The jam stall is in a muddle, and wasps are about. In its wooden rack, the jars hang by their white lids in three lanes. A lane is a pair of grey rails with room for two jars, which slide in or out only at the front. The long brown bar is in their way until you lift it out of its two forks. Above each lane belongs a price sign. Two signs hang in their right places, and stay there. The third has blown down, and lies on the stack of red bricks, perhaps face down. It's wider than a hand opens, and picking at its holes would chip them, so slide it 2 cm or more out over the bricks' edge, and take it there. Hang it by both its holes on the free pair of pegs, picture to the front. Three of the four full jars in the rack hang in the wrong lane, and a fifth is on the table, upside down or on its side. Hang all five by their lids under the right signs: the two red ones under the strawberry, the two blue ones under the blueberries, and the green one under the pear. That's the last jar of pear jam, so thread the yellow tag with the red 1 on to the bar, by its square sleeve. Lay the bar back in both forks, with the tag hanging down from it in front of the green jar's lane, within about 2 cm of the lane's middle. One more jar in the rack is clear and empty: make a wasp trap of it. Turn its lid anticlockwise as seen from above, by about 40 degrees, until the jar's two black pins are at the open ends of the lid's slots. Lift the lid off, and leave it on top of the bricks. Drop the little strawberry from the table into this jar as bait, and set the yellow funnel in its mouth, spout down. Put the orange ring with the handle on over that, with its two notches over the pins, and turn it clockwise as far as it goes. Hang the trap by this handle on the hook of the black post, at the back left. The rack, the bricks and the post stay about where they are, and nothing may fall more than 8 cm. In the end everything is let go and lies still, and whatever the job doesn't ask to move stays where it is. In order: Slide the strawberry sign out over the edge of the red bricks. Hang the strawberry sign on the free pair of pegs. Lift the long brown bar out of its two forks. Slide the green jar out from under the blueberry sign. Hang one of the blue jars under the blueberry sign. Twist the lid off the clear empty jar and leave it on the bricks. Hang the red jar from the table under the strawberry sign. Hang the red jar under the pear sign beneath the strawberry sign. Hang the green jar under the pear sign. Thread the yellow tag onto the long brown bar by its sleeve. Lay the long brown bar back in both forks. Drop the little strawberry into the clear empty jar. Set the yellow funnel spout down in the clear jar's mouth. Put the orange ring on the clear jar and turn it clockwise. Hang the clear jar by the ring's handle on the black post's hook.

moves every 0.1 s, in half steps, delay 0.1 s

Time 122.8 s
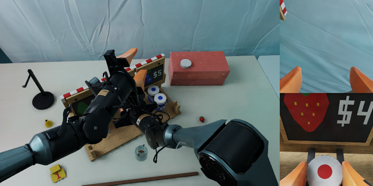C553 R484666360456551574586500551045 L497601353543504590462410522063

R493498514
R491496513
R493496514
R493498514
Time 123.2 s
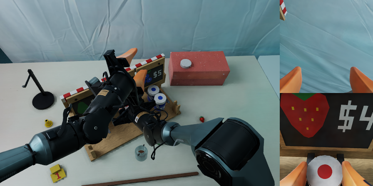C553 R483666362456551574586500551045 L497601353543504590462410522063

R493500514
R495500510
R498500504
hold
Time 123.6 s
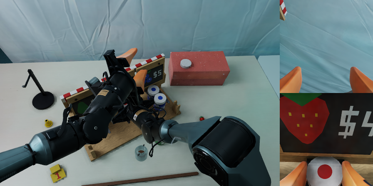C553 R482666364456551574586500551045 L497601353543504590462410522063

hold
hold
R500500500502500500519 L495482490504502504500
R500500500502500500519 L489464479509506509500
R507496488502500500517 L484446467515512515500
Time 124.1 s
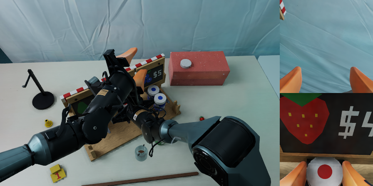C553 R482666364456551574586500551054 L497599352544503590462410521063

R516494475 L480438461517514519500
R520494465 L480442461517514521500
R512480443 L484450465515512519500
R501470428 L488460469511512517500
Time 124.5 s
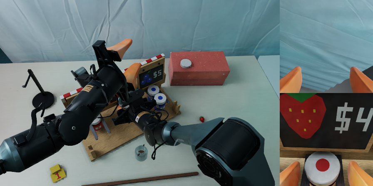C553 R484665361457550575586499551063 L494587346550498586471405515063

R494472433 L491476477507508514500
R476478444 L497490488503506508500
R455482451 L500500496
R445484454 L500504500
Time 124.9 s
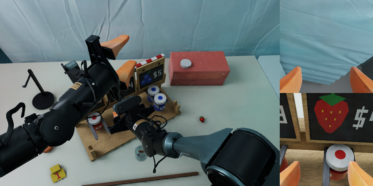C553 R481661351456550574586499552063 L492583343554497584478403511063

R437484458498502504500 L502506500
R442490462 L502504500
R452498469 L500504500
R462504473 L500504500
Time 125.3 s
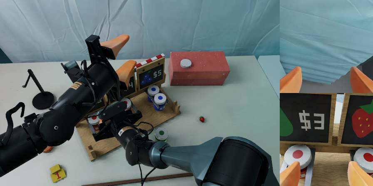C553 R470658344455549574585500552063 L492583343555497584478403511063

R469506478 L500504500
R477508482
R481510485
R485510487
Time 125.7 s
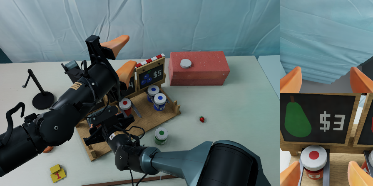C553 R464659341455549574586500552063 L492583343555498584478403512063

R485508487
R487508489
R487508489
R489508489
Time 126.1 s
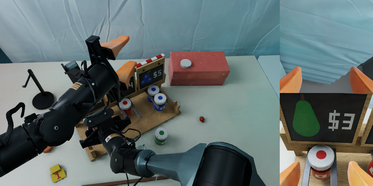C553 R462659340455549575586500551063 L492583343555498584478403512063

R493508492
R498506494
R500506496
R502506498
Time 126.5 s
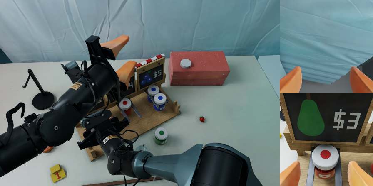C553 R461660339455549575586500551063 L492583343555498584478403512063

R500506496
R500506496
R500506498
R502504498
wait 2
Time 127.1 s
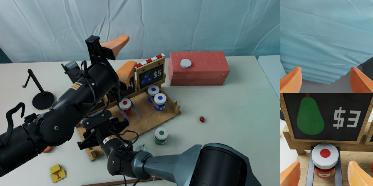C553 R461660339456550575586500551063 L492583343555498584478403512063

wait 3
R493510516
R488518527
R486516529500502500500
R486514529
R484512527
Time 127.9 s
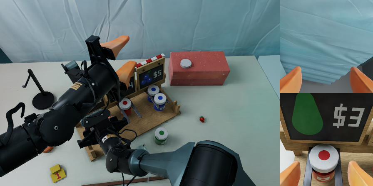C553 R459663342457550575586499550063 L492583343555498584478403512063

R484512525
R487510521
R487508519
R487506517
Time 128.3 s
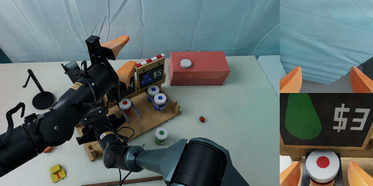C553 R458665345457550576587499550063 L492583343555498584478403512063

R487506517
R487508517
R489506513
R494504508
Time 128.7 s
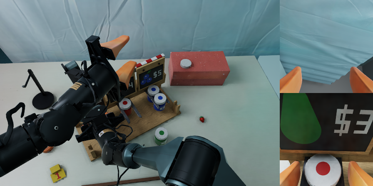C553 R456666347457550575587499550063 L492583343555498584478403512063

R496500504
R496498504
R496498504
R496498504
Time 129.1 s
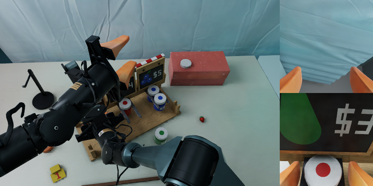C553 R456667348457550575587499550063 L492583343555498584478403512063

R496500502
R498500502
hold
hold
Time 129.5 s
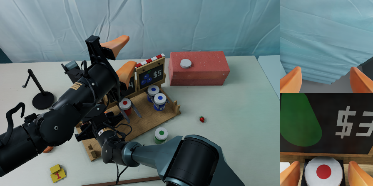C553 R456667348456550575586500550063 L492583343555498584478403512063

hold
hold
R500500500500500500460
R500500500500500500460
R500500500500500500460
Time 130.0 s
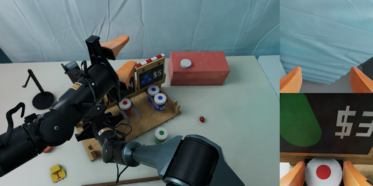C553 R455667348456550575586500551048 L492583343555498584478403512063

R502500500500502500460
R502500500500502500460
R502500500500500498460
hold
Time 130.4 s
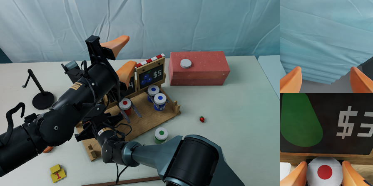C553 R455667348456550575586500551046 L492583343555498584478403512063

hold
hold
hold
R509498487
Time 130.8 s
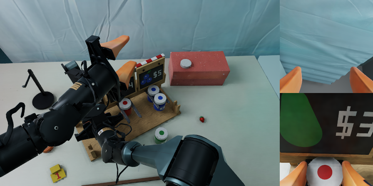C553 R455667348456550575586500550046 L492583343555498584478403512063

R516496473
R527498458
R531498448
R534500444
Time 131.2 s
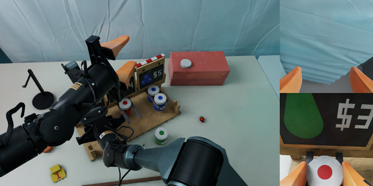C553 R458667344457551574586499551046 L492583343555498584478403512063

R536498444
R536498444
R534500444
R538500438
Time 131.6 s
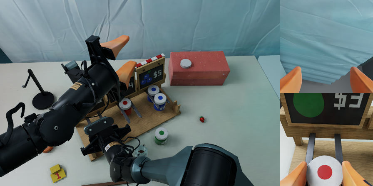C553 R463667336457551575586499550046 L492583343555498584478403512063

R543500431
R563500456498502502490
R577498485498506504490
R574492509498508506490
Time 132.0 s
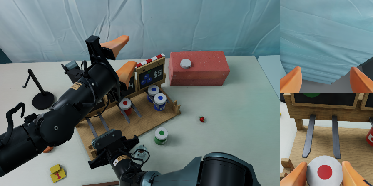C553 R471668327458552574586498550046 L492583343555498584478403512063

R568482526503504508490
R568480538505502508490
R569480543506500506490
R566480540506498506490
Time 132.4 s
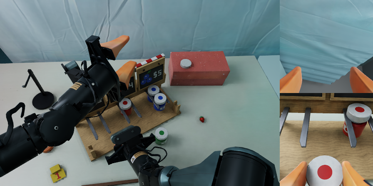C553 R484669331460553575588500547046 L492583343555498584478403512063

R558480534506496504490
R546484525506494504490
R537486518506494504490
R523486512504494504490
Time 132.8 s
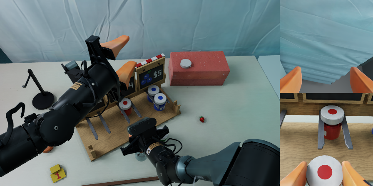C553 R494668337460552575588500548046 L492583343555498584478403512063

R509482515506496504490
R499482518506496504490
R497484520504496504490
R493484518504498504490
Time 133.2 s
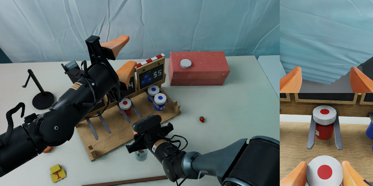C553 R497668340459552575587499549046 L492583343555498584478403512063

R487486515504498504490
R485490515
R485492517
R485492517
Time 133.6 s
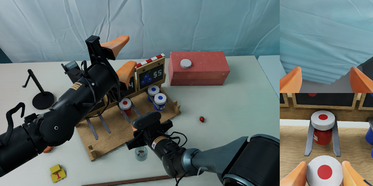C553 R496667342458551575587499549046 L492583343555498584478403512063

R487492511
R490492505
R492494503
R494494504
